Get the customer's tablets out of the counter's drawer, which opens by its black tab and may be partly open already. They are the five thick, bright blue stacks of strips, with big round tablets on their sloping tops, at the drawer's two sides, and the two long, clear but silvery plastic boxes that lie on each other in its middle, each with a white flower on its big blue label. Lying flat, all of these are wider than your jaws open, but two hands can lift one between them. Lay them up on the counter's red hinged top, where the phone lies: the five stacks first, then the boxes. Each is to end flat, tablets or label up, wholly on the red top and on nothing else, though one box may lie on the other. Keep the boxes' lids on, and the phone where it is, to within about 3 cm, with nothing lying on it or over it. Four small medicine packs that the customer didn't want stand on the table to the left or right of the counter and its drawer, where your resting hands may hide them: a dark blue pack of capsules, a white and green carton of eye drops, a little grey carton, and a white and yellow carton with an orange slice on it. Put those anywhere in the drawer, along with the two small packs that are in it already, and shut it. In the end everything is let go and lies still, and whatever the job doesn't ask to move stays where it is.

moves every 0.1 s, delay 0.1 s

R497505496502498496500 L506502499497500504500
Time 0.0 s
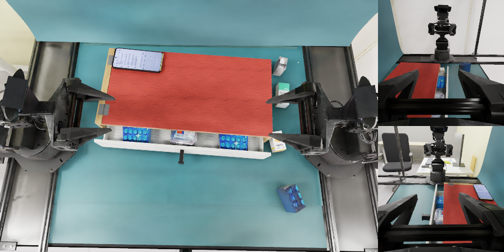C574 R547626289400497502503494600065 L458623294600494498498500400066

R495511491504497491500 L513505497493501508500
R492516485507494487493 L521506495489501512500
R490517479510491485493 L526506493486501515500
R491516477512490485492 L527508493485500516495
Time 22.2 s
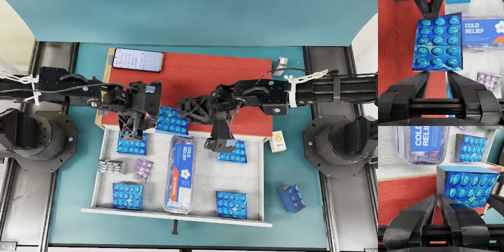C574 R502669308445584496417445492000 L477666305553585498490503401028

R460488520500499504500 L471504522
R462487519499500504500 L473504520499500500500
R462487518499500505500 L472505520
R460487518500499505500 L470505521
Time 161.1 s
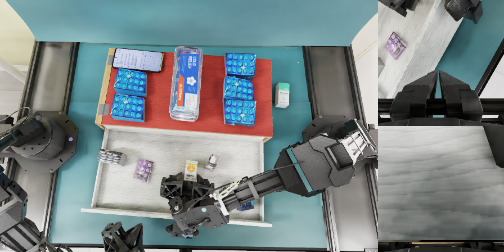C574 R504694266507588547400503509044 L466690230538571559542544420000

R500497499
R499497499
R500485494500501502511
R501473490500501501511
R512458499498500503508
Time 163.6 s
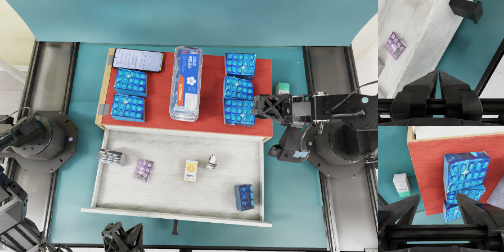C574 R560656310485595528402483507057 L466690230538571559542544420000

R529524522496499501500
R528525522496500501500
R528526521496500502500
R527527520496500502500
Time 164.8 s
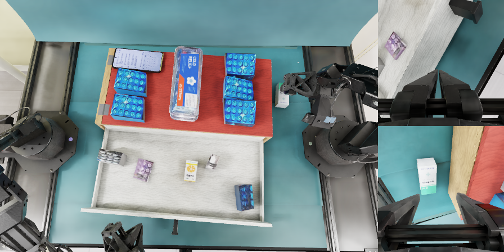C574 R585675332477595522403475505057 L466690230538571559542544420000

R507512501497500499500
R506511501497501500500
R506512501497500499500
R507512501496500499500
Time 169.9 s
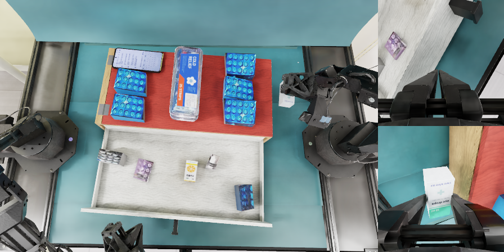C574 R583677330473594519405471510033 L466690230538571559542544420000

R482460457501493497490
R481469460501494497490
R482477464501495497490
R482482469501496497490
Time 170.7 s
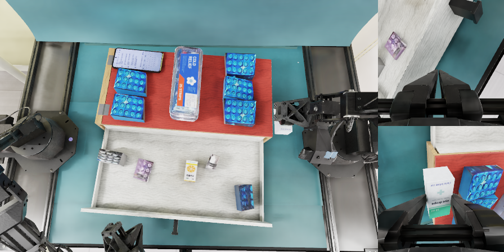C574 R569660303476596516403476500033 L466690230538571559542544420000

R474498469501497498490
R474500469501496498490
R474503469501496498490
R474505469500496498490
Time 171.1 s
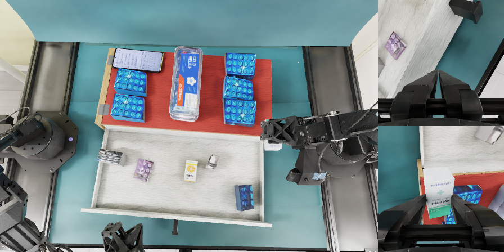C574 R560659292478596515402478496033 L466690230538571559542544420000

R474507469500496498490
R474513472500496499490
R476520475500496499490
R477523478500496499490
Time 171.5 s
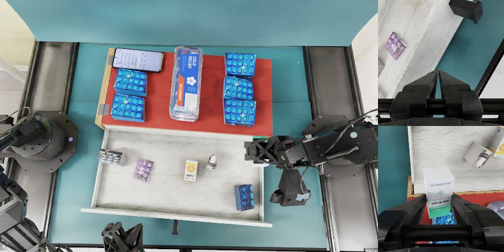C574 R551663282481597514402482492033 L466690230538571559542544420000

R482529485500496499490
R486535492500496499490
R489538497
R494540500501498499490
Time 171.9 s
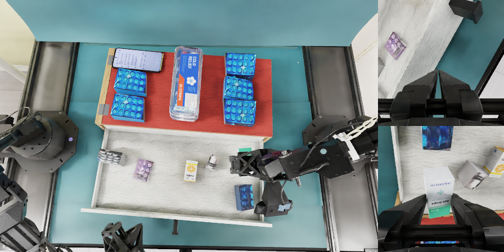C574 R544674276482597513402483488033 L466690230538571559542544420000

R497542503501497499490
R499536503
R501530504
R502526505
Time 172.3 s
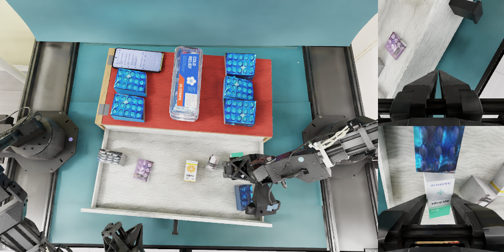C574 R541688275482598513402484485033 L466690230538571559542544420000

R503517505501500499514
R503508505501500499514
R504502505500500499511
R504500504
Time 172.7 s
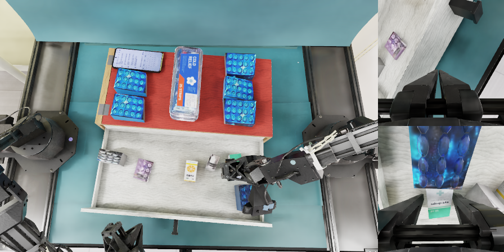C574 R541693275482598513402484485044 L466690230538571559542544420000

R503500505
R503500505
R503500504
R504487500500500500506
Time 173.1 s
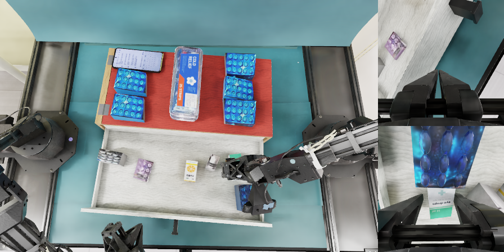C574 R542693276483598513402485485045 L466690230538571559542544420000

R505474498500500500506
R511460497500500500509
R515450497500500501506
R517443495500499501507
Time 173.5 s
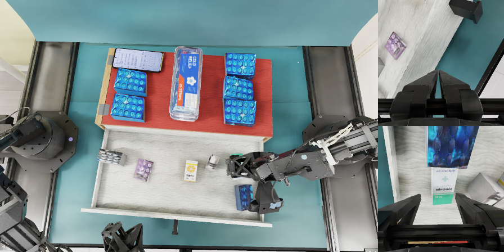C574 R546684277484598514402486486054 L466690230538571559542544420000

R519442496
R520443497499499501505
R520444497
R516455497
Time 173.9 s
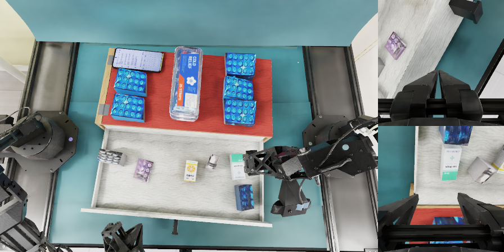C574 R553665277484598514402486486061 L466690230538571559542544420000

R512465496
R505480496
R500490495
R497495495
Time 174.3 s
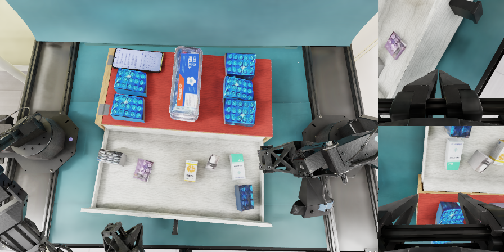C574 R558655278484598513402485486062 L466690230538571559542544420000

R497496495
R497497495
R497497495
R498498497
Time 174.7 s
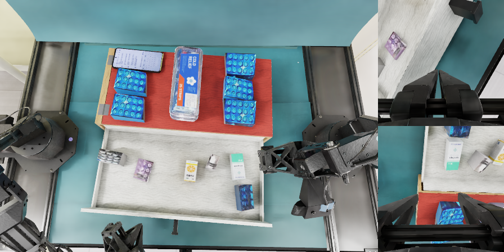C574 R558654277483598513402485486062 L466690230538571559542544420000

R498499498
hold
hold
hold
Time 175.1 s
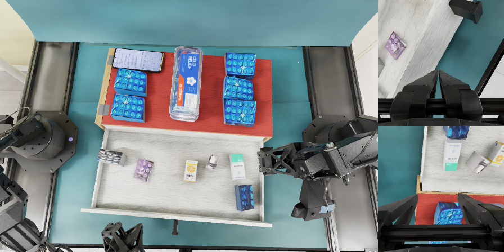C574 R557654276483598513402485485062 L466690230538571559542544420000

hold
L501499508
L503498517
L505497529
L506495538
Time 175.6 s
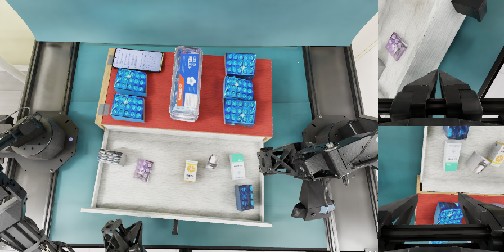C574 R557654276483598513402485485062 L466691233538571559541544420000

L507496544
L506496546
L506497543
L507497543
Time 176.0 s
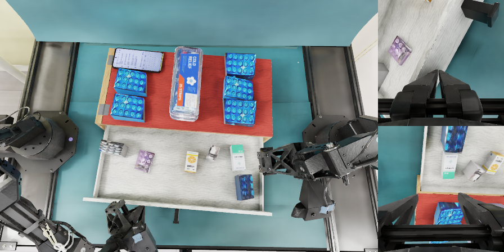C574 R557654276483598513402485485062 L467690245539572558540544419000

L506497545
L505497541
L505498543
L505499545
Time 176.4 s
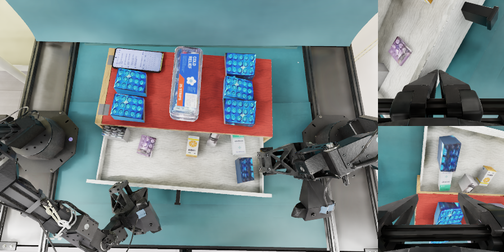C574 R557654276483598513402485485062 L468690258539572558540543419000

L504499541
L504499543
L504499545
L503500541
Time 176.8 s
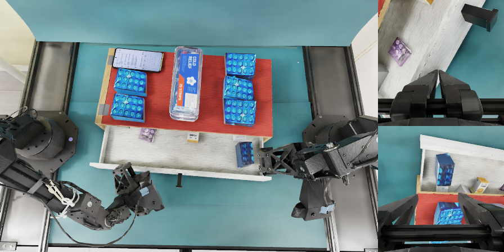C574 R557654276483598513402485485062 L470690270539572558541543419000

L503499543
L503500544
L502500541
L502500539
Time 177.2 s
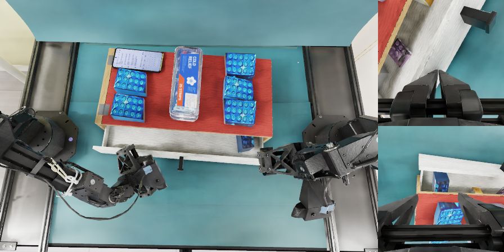C574 R557654276483598513402485485062 L472689283539572558541543419000

L501500537
L500500533
L500500530
L500501527
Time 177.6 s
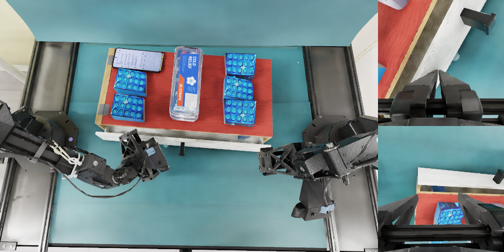C574 R557654276483598513402485485062 L473689293539572558541543419000

L500501526
L499501519
L498501512
L497502512
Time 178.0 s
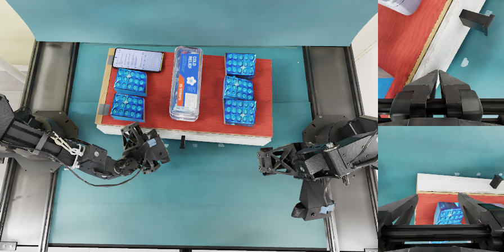C574 R557654276483598513402485485062 L473689297540572557540542419000

L497501512
L496497499501497501500
L494493488501497501500
L494483470501498501514
L496474454500500500509
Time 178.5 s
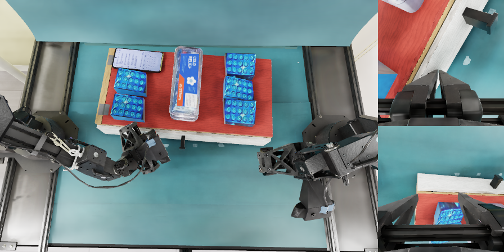C574 R557654276483598513402485485062 L472688296537571559542544421002

L498462453499501499527
L497454461499501499521
L498450471499500499535
L498449473499500499525
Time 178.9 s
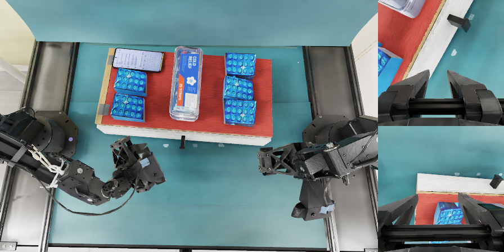C574 R557654276483598513402485485062 L471674283538571560542544421034

L499458477499501499525
L499467480499501500514
L500481487499501500508
L501491490
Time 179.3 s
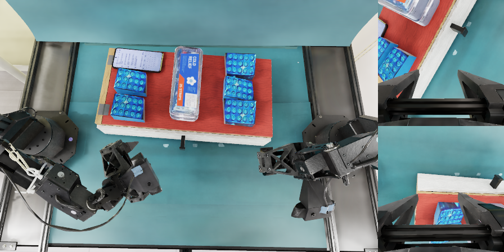C574 R557654276483598513402485485062 L470661278537571560542545421064

L501497493
L501498493
L501499493
L502498493
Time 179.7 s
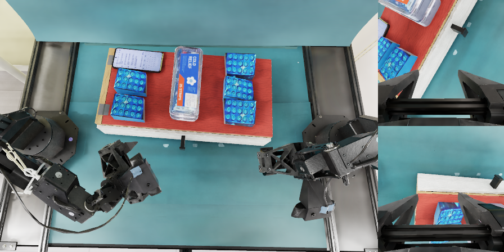C574 R557654276483598513402485485062 L470660278537571560543544421065

L501498494
L501500497
hold
hold
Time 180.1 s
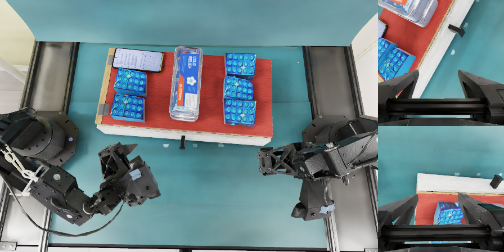C574 R557654276483598513402485485062 L470659276538571559542544420065

hold
hold
hold
hold
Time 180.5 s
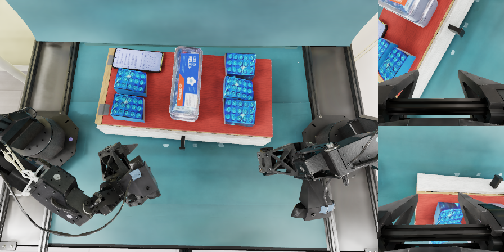C574 R557654276483598513402485485062 L470659276538571559542544420065

hold
hold
hold
hold
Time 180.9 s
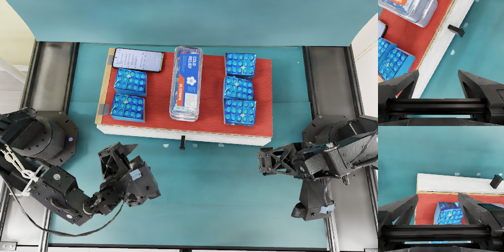C574 R557654276483598513402485485062 L470659276538571559542544420065

hold
hold
hold
hold
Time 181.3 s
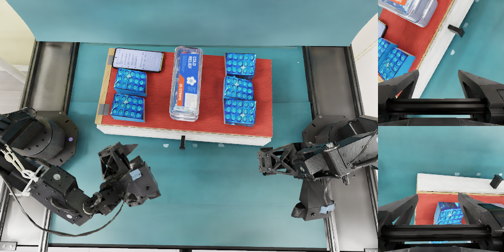C574 R557654276483598513402485485062 L470659276538571559542544420065

done
